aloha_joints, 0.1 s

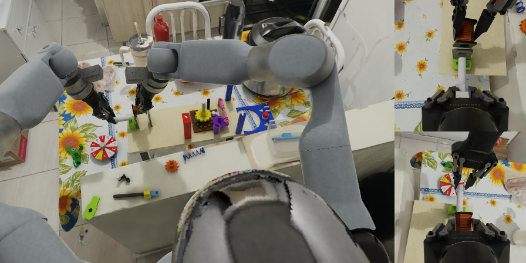R joints -131 -86 82 71 80 -27 -33, 599 118 269, 24 40 -89, 97 -2 26, 32. L joints 140 57 -82 -58 -47 12 73, 607 209 225, -2 -27 -96, -100 4 1, 25. Camera 4 48 1019, 51 -13 -85, -25 -97 0
[2.441, 0.988, -1.440, -1.012, -0.813, 0.212, 1.274, 0.24, -2.279, -1.506, 1.426, 1.243, 1.391, -0.476, -0.578, 0.31]

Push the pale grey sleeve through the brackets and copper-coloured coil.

[2.440, 0.988, -1.440, -1.012, -0.813, 0.212, 1.274, 0.00, -2.302, -1.460, 1.440, 1.272, 1.393, -0.432, -0.539, 0.00]
